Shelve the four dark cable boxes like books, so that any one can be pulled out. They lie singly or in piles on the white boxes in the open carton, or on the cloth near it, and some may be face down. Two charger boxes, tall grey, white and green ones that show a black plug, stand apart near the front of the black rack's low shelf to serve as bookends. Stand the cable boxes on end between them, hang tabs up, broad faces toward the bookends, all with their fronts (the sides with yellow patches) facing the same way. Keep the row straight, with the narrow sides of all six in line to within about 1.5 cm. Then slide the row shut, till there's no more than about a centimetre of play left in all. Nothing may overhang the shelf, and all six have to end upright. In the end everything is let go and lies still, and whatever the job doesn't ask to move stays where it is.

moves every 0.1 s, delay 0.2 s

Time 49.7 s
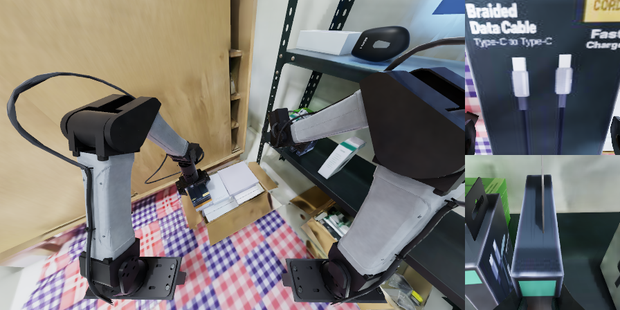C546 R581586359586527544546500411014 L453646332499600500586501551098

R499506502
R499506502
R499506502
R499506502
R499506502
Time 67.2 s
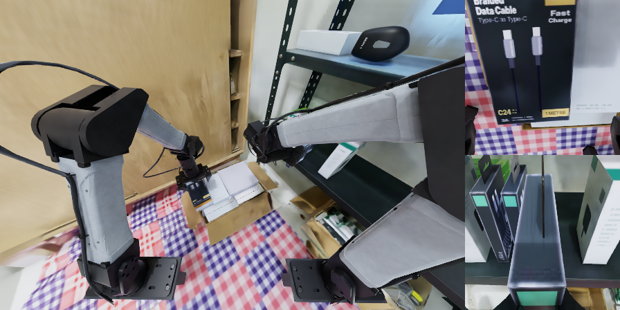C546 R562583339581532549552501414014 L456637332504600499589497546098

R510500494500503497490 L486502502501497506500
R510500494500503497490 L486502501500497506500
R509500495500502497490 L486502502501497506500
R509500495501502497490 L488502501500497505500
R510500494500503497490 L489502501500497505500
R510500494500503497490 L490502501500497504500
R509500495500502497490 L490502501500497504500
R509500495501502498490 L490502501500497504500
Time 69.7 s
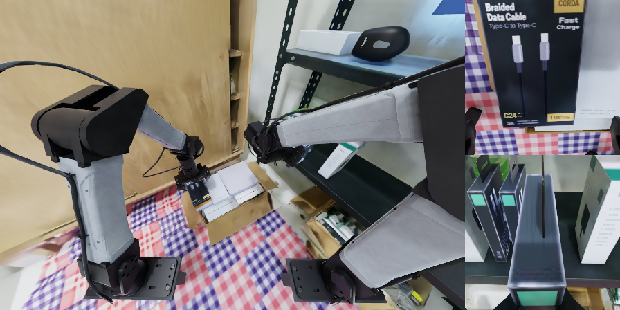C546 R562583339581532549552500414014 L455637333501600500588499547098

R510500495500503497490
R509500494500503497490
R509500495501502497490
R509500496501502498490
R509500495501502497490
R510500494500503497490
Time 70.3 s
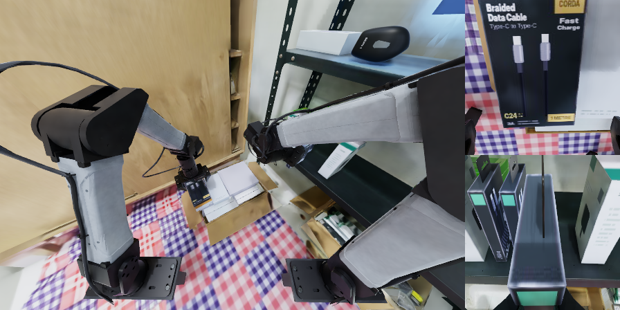C546 R562583339581532549552500414014 L455637333501600500588499547098

R510500494500503497490
R509500495501502497490
R509500495501502497490
R510500494500502497490
R510500494500503497490
R510500494500503497490
R516500494501504496490 L499504501
R522499493502505496490 L498507501
R527500493501505495490 L497511500
R529499494500505494490 L497513501
R528497497500504494490 L496515500501501501500
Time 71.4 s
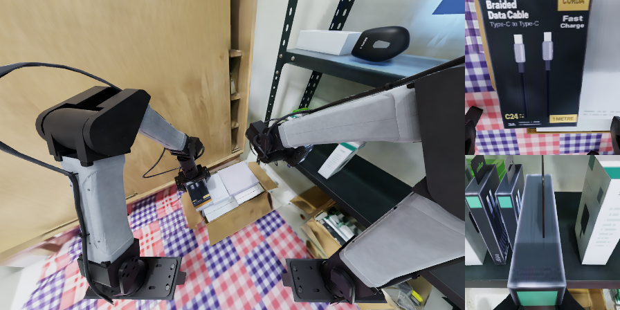C546 R565585339582532547549502413014 L455639333500600499588500547098

R526496499499503495490 L495517498
R528498503498502495490 L494519496
R530500507497501495490 L494520495
R531504508494501495490 L494520495
R528507506492500495490 L495518495
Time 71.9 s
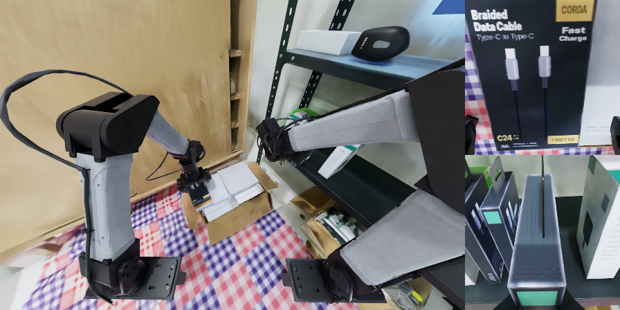C546 R573585344583529547547507412014 L455646334500600501588499547098

R524510504492500496490 L494515496
R521514502491500496490 L495509496
R518515500492500497490 L495505496
R516513498493500497490 L495503497
R515512497494501498490 L495502497
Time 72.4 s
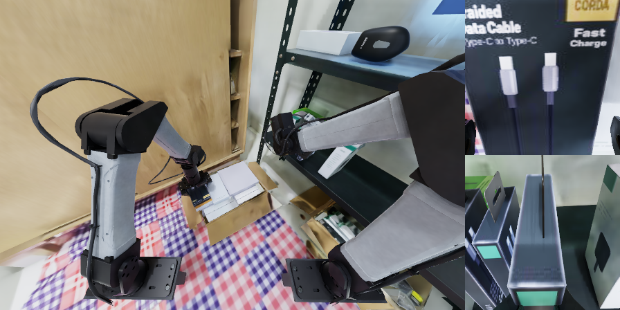C546 R581586351583529547548504412014 L454650333500600501588500547098

R514511496495501498490 L495502497
R514510497496502499490 L495502497
R514509497497502499490 L495502497
R513509497497502499490 L495502497
R510506496 L495502497
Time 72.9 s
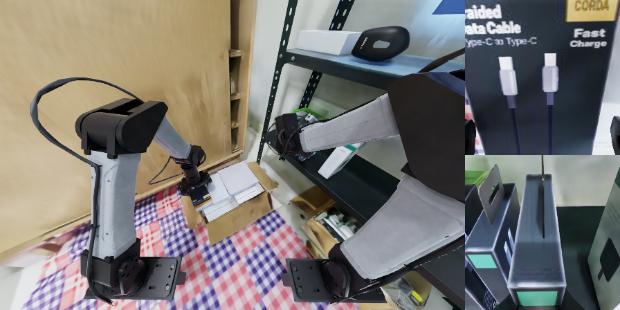C546 R583588352583530547549501413014 L454650333500600501588500547098

R508505495 L495502497
R508503494 L495502497
R508503494 L496501498
R508503494 L498501499
R508503494
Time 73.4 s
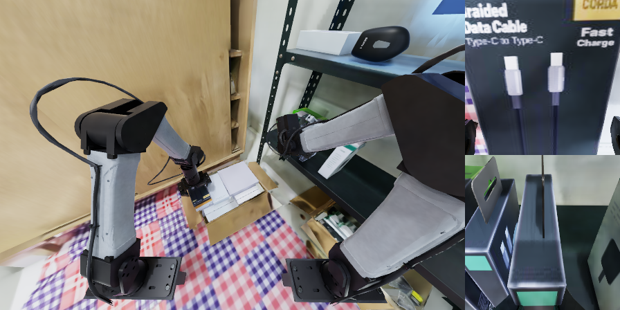C546 R584589353583530547549500413014 L453651332500600500588500547098

R508503494
R508503494
R506503494
R504503494
R502502496
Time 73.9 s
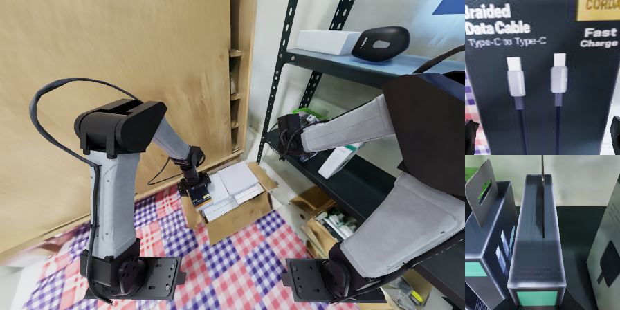C546 R585589352584530546548500412014 L453651332500600500588500547098

R502501496
R502501497
R502501497
R502501497
R502501497
R502501497
R502501497
R502500497
R502499498
R501499499
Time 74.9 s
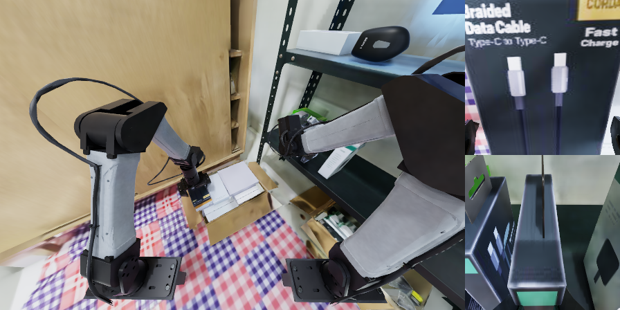C546 R586590351584531545548499412014 L453651332500600500588500547098

R501498499
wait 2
R501498499
R504500503 L500503500
R507502506501499500490 L500507500
R509504508 L500509500
R508506508498498500490 L500509500
R504508507497497500490 L501506501
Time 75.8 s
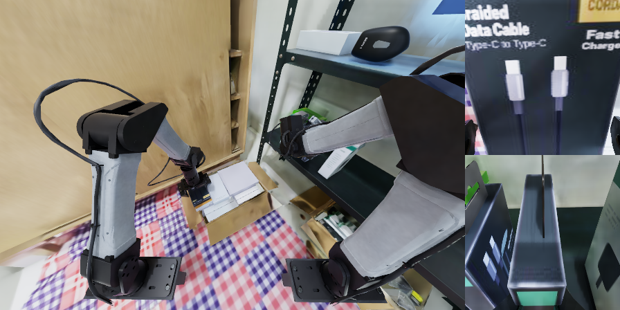C546 R589590353585528545546502411014 L453653332499600500588500547098

R502508507497496501490 L501505502
R499507506497496501490 L501502503
R498508504497497502490 L501500503
R497506504498497502516 L501499503500500501468
R497505504499497502516 L501499503500500501468
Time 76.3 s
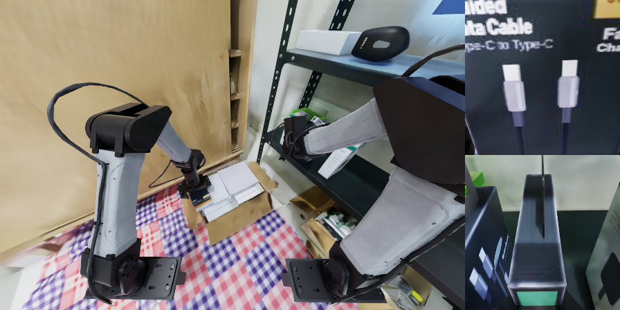C546 R590591354585528545547500412014 L453655332499600500588501547098

R497504503499497502513 L501499504501500500480
R497504503499497502500 L501499504501500500480
R497505503499497502500 L501499504500500501480
R497505503499497502500 L501499504
R492504501499497502500 L501492504
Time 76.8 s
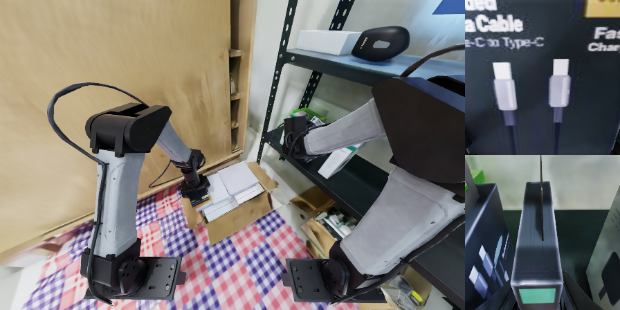C546 R590591354585528545547500412029 L453655332499600500588501547087

R488503499499497502500 L502486505
R480502495499498502500 L502472505
R475500491 L502458506
R465493487503498502500 L511455514506505496490
R461487484506499502500 L519457522510510491490
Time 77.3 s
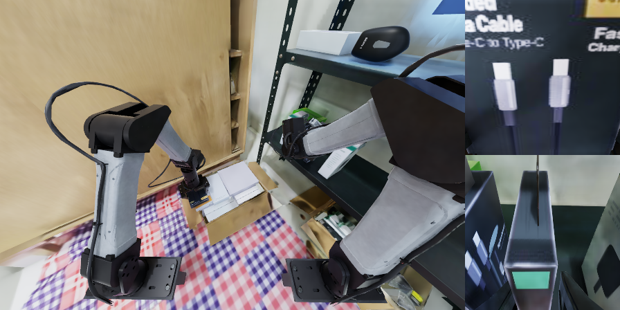C546 R588594351584531544548495412029 L452652329497600494588505546087

R470484489508500502500 L518470517508509492490
R475484492511499505526 L525475513507514489490
R476485491509497507526 L531476513508517486490
R471486489508492509513 L537473514509521484490
R469490487506489511500 L541471515511523482490
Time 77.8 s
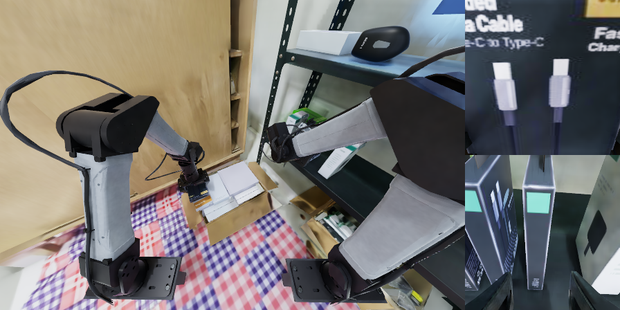C546 R576592345582532547551496414055 L456644333506600501593494535087

R468494486504487512500 L544471515512525481490
R467497487502486513500 L546470514512526481490
R465499486501486513500 L546469512512526481490
R464499485501485513500 L548468514512526481490
R463499484501485514500 L549465516513525480490
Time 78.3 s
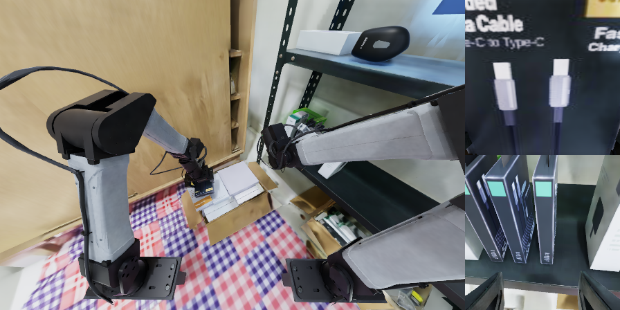C546 R566590339571538559562504422055 L467640336525597506596475508087

R464499482500485514500 L551463518515525479490
R464500482500485514500 L552461519515525478490
R464501482500485514500 L552460517515526478490
R465501482499485514500 L553460517514526478490
R466501482499485514500 L553462514514526478490
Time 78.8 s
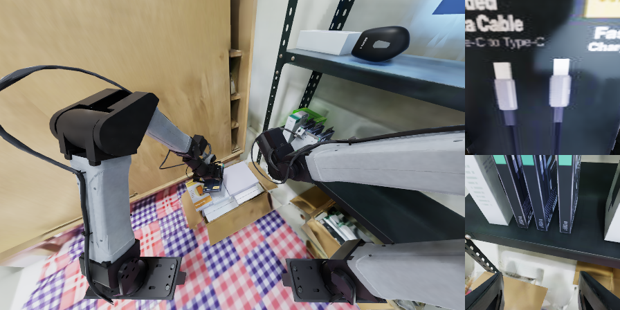C546 R556589333556545569573513433055 L479635340543590507589459482087

R466501482499486514500 L553465512513526478490
R467501481498485513500 L552470506511526479490
R470502483498487512500 L551473504511526479490
R474502486498488511500 L551472502510526479490
R480504490498491509500 L550471501510526479490
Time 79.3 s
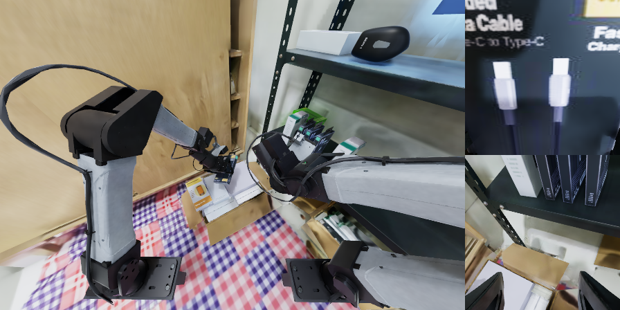C546 R545588326538551577580523445055 L494627345562578505571447453087

R485505493498493507500 L549470500511526478490
R490514492495494504500 L548471498511525478490
R493523491492494503500 L547471496511525478490
R493519493494495503500 L547470494511525478490
R493512495495495503500 L547469494512525478490
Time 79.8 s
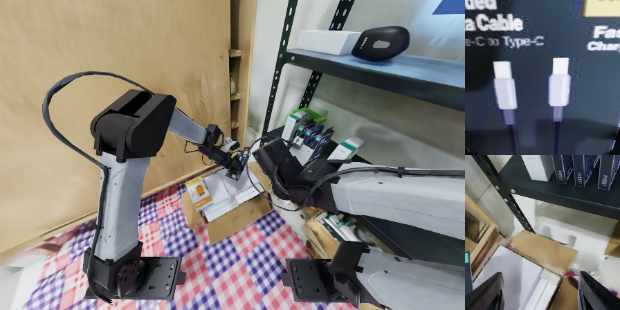C546 R543591324531555578582525449055 L508622348576565495544443430086

R492506497497496502500 L546468493512525477490
R492504498498497502500 L546468492512525477490
R493503498498497502500 L545468491512524476490
R494503498498497502500 L546467490512524476490
R494502498498497502500 L546466488512524476490
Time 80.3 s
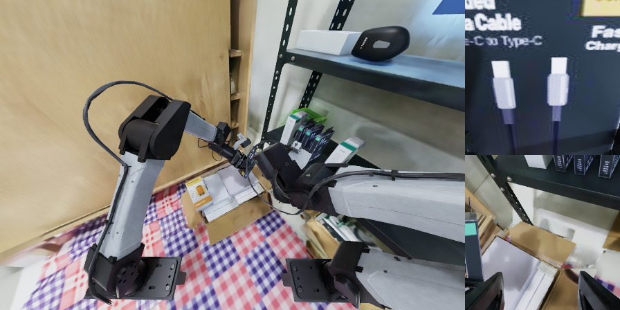C546 R542594323530557577583524450055 L523616348585549481510450414085

R494502498498497502500 L546466487512523475490
R494502498498497502500 L545465485513523475490
R493502498498497502500 L544465483512523475490
R493502498498497502500 L539466483511520476490
R493502498498497502500 L534467484511518477490
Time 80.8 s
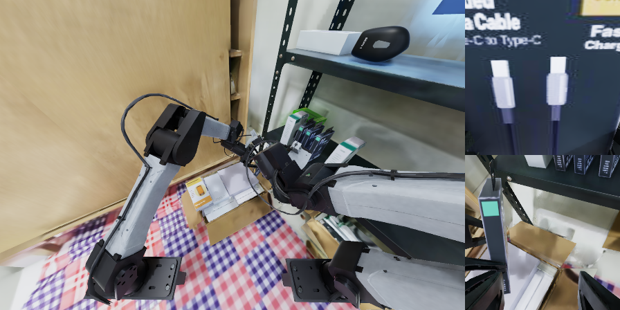C546 R542594323530557577583524450055 L536611346587536466481462410085

R494502498498497502500 L525471485507514481490
R494502498498497502500 L519474488505511484490
R495502498499498502500 L512487488500507490490
R495501498 L508497487497505494490
R496501499 L506503486495505497490
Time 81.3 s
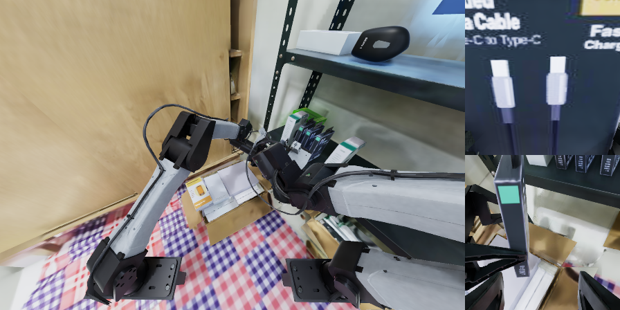C546 R542594323529557577583524450055 L543607344587528459465476410085

R496501499 L505506485494504497490
R496501498 L506504486495504497490
R496501499 L507499488496504497490
R496501499 L507498488496504497490
R496501498 L507499489496503497490
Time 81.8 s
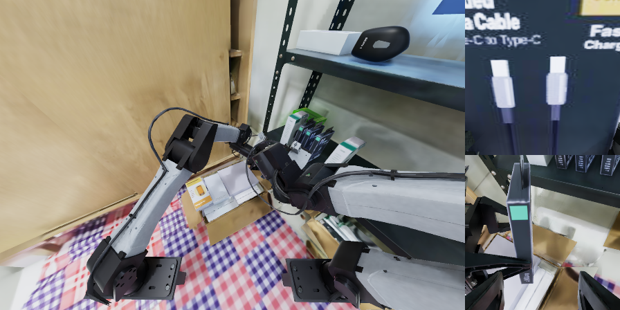C546 R542594323529557577583524450055 L542613342586528457465471411085

R496501498 L508497490497503497490
R496501499 L507496489496503497490
R496501499 L507497489496503497490
R496501499 L507496489496503497490
R496501498 L507494489497503497490
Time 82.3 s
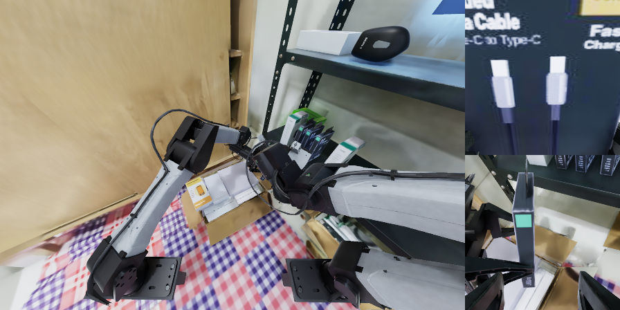C546 R542594323529557577583524450055 L542615342585528457465470411085

R496501499 L507493490497503497490
R496501499 L507493490497503497490
R497501499 L508492490497503497490
R497501499 L508492490497503497490
R497501499 L508492490497503497490
R497501499 L508492490497503497490
R497501499 L508492490497503497490
R497500499 L507492492497503497490
R498500499 L504493495498502497490
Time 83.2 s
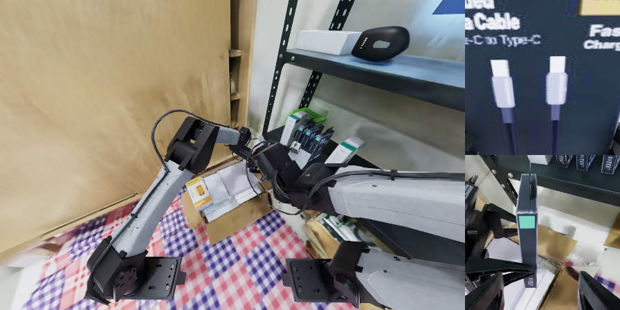C546 R541594323528558576583525450055 L543616341585528456464469412085

R498500499 L502493499499501496490
R498500499 L502493501500500496490
L501493501
L500494500
L500494500
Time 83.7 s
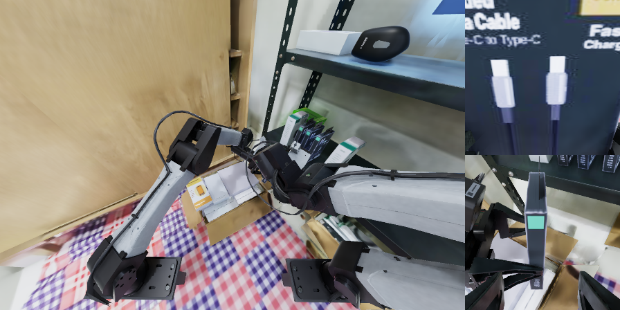C546 R541594323528558576583525451055 L544616339585527454463468413085

L500494500
L500494500
L500494500
L500494500
L500494500
L500494500
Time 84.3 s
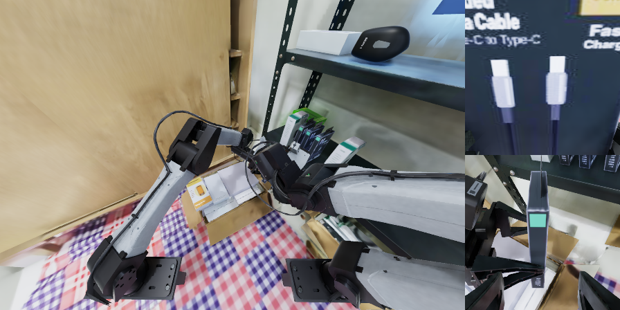C546 R541594322527558577584525451055 L544615339585526454463468413084

L500495500
L500495501
L500495501
L500495501
R502505508 L500495501
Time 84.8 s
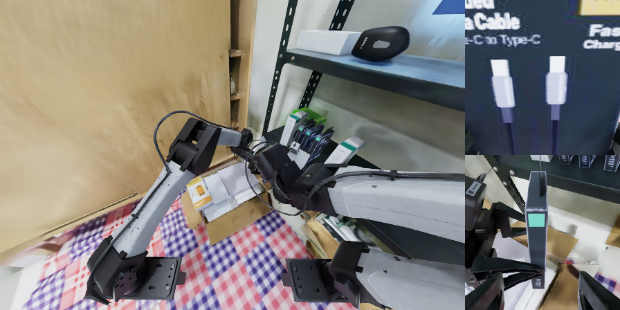C546 R541594323527558577583526451055 L544615339585525453462467413084

R503511516499499501500 L500495501
R505519524 L500495502
R509526527495498498500 L500495502
R509526525494498498500 L500495502
R508524523494497498500 L500495502
R506518519496497498500 L500495502
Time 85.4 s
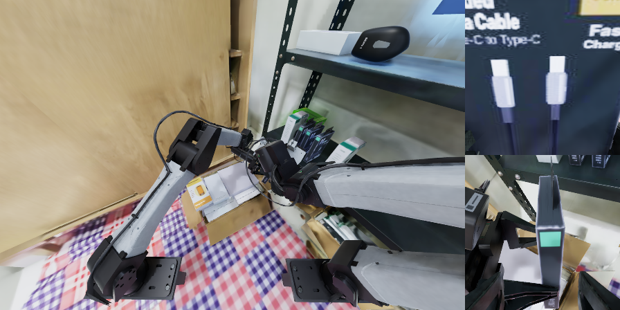C546 R541600332525558577582530451055 L544615339585525453462467414084

R504513517497497498500 L500494502
R503507512498498499500 L500495502
R502503509 L500495502
R501499508 L500495502
R502498507 L500495502
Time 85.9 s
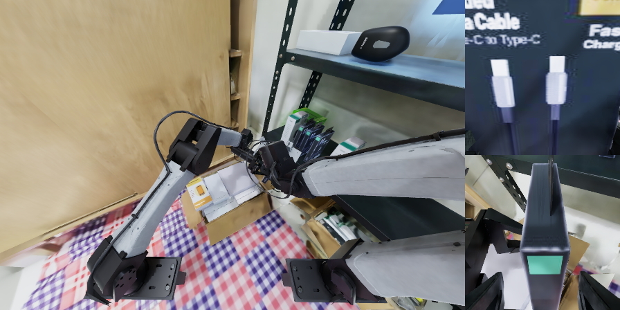C546 R543605335523561575583527452055 L544615339585525453462467414084

R502498507500500499460 L500494502
R502498507500501499460 L500495502
R502498508500501499465 L500495502
R500497508501500500481 L501495500
R499497508501500500483 L502495500
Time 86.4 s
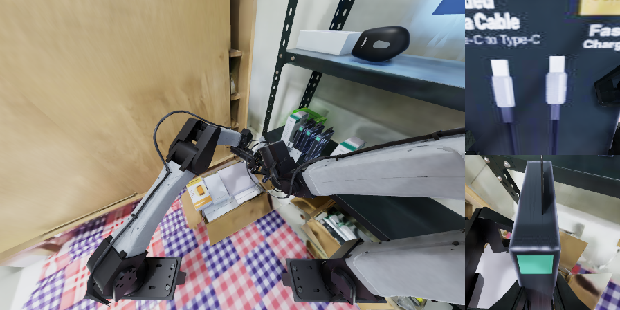C546 R543606335524562575583526451018 L543615339585524454463467413085

R499497508501500500483 L502495500
R499497508501500500483 L502495500
R499497508 L502495500501501500514
R499497508 L501495500501501500514
R499496508 L502495501502501499511
R500493508502500500486 L503497502503500499500
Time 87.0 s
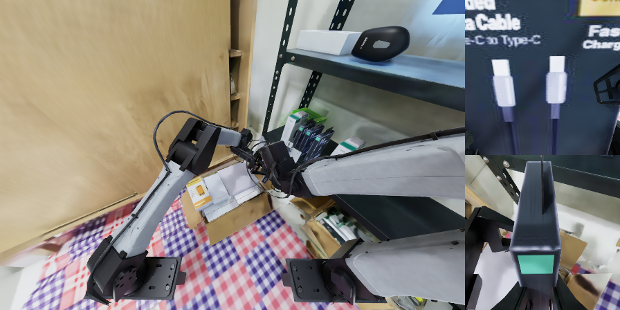C546 R543607335524562574584526452015 L543615339585524453463466414097

R501494506502500500486 L503497502
R501495505501501500486 L502498500
R501496504 L494496503
R502496503 L487494506
R503497502 L478489514
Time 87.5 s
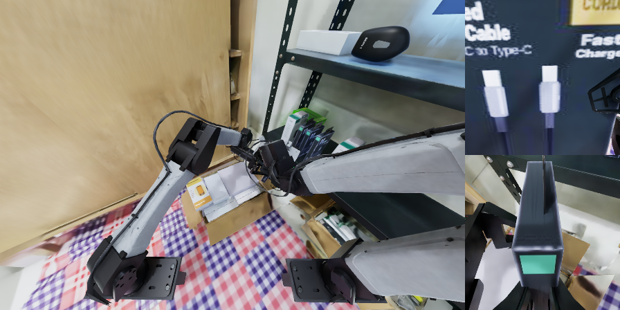C546 R542606337523562575584526453015 L543615339585524454462467414098

R506497502502503498490 L471485519503502496500
R514493499502507495490 L473492518503501495500
R525490497502512491490 L478501516504499493500
R529482496504516488490 L480514511501497497500
R525472499507517489490 L478527506495496502500
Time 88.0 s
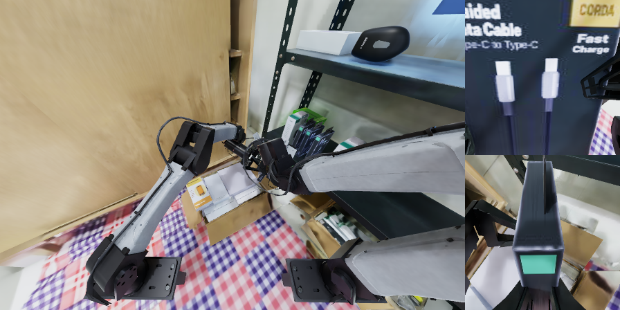C546 R541606336521564574585526454015 L534612344584526453464462415099

R525462500510519489490 L474537504491496506500
R525457499511521488490 L472542503489495508500
R525454497512521487490 L474539503491496507500
R526452497514522487490 L476532504493496507500
R527451495515521486490 L483524502496498506500
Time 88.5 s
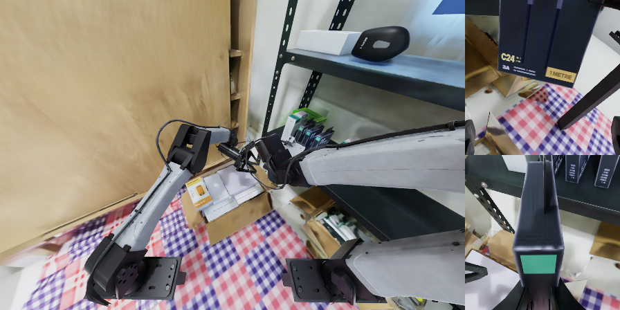C546 R550599334546558568578511438015 L527621345586524455470452418099

R527450494516521485490 L488517501498499505500
R527452494515521485490 L491514500499500504500
R527455495516521485490 L492513499499500504500
R525463499515519487490 L492514499499500504500
R524470501514517488490 L492513500499500504500
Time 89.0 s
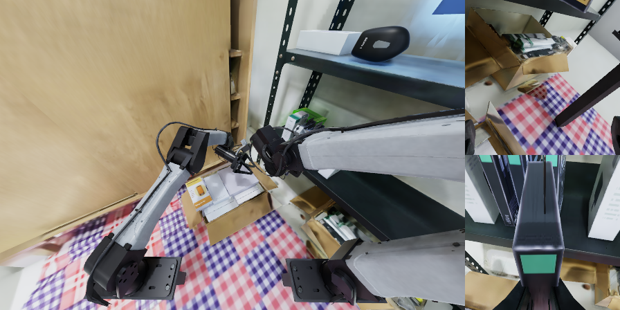C546 R561584331571541557561503421015 L524624346586524456472449419099

R521477502512513490490 L492513500499500504500
R518481502510509492490 L492513500500500504500
R513490500505506493490 L493513500500500504500
R511496498502504494490 L493513500500500504500
R508500498501503495490 L492513500499500504500
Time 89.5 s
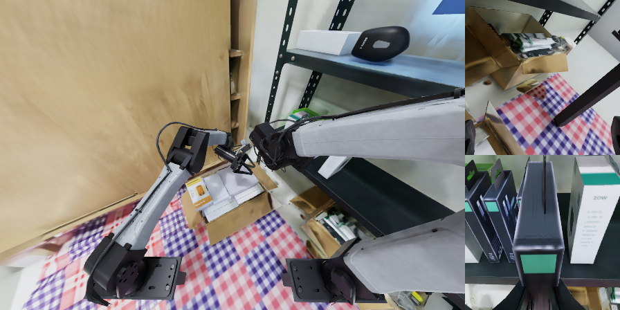C546 R566580332580532551552504415015 L524624346586524455472449419099

R508501497500503495490 L492513499499500504500
R508503495499503495490 L493513500500500503500
R509504495498502496490 L493513500500500504500
R509505494498502496490 L493513500500500504500
R508505494498502496490 L492513500499500504500
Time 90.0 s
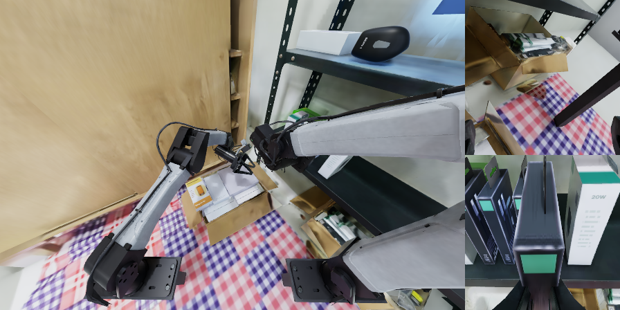C546 R567582332581532549551503414015 L524624346586524455472449419099

R507504494498502496490 L492513500499500504500
R507504494498502496490 L493513500500500504500
R507502494498502496490 L493512500500500503500
R507502494499502496490 L492512500500500504500
R507501494499501497490 L493512500500500504500
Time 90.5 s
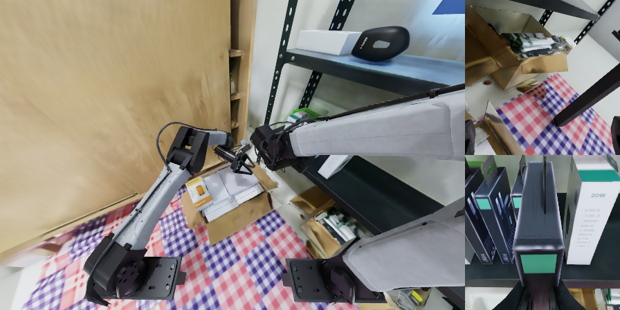C546 R567583332581532549551502414015 L524624346586524455472448419099

R507501494499501497490 L493512500500500503500
R507501494499502496490 L492512500500500504500
R507500494499502497490 L493512500500500504500
R507500494499502497490 L493512500500500504500
R506500495500501497490 L492512500499500504500
R506499495500501497490 L492512500499500504500
R507500494499501496490 L493512501500500503500
R507500494499502496490 L493512501500500503500
R507500494499502496490 L493512501500500503500
R507499494500502496490 L493512501500500503500
R506499495500501497490 L493511501500500503500
R506499495500501497490 L494509501501500503500
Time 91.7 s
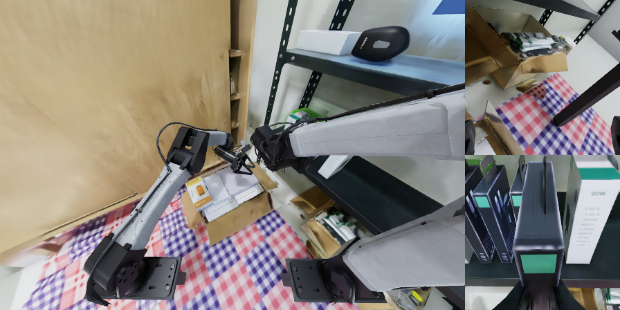C546 R567583332581532549551502414015 L524624345586524455473448419099

R507499494499502496490 L496505502
R507500494499502496490 L497503502
R507499495500501496490 L497502501
R506499495500501497490 L497502502
R507499494499502496490 L497502502
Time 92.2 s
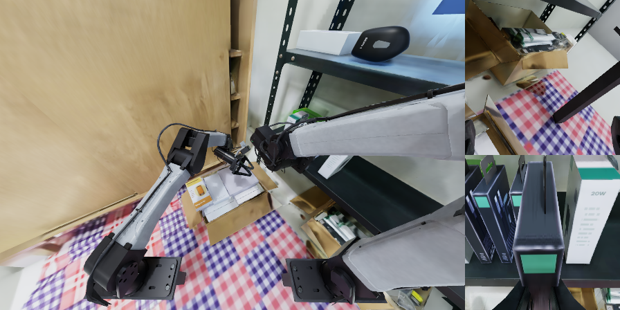C546 R567583332581532549551502414015 L523626345586525455474447420099

R507499494499502496490 L498502502
R507499494499502496490 L498502502
R506499495500502497490 L498502502
R506499495500502497490 L498502502
R506499495500501497490 L498502502
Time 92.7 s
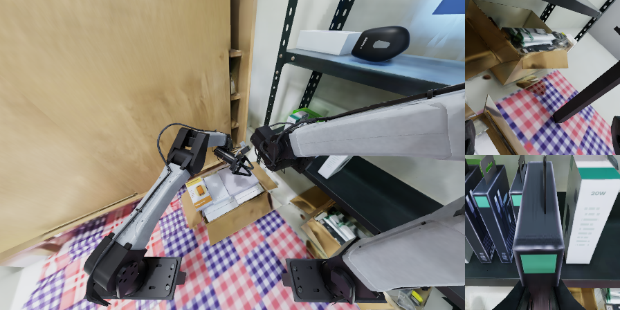C546 R567583332581532549551502414015 L523626345586525455474447420099

R506499495500501497490 L497502502
R512500494499502496490 L498502502
R518501493499503495490 L498501502
R523502492498504494490 L498501501
R524501493498503494490 L498501501
